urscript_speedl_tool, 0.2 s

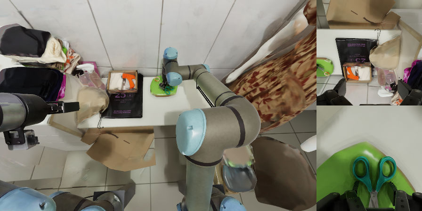R 83 798 542, 0 100 0, -62 0 -79, 51. L -303 407 192, -1 87 50, -100 2 -5, 88. Camera 850, 3 90 44, 100 -3 0

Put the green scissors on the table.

speedl(in_tool([0.000, 0.000, 0.007, 0.00, 0.00, 0.00]), a=5) # right
rq_move(105) # right
speedl(in_tool([0.000, 0.000, 0.000, 0.00, 0.00, 0.00]), a=5) # left
rq_move(0) # left
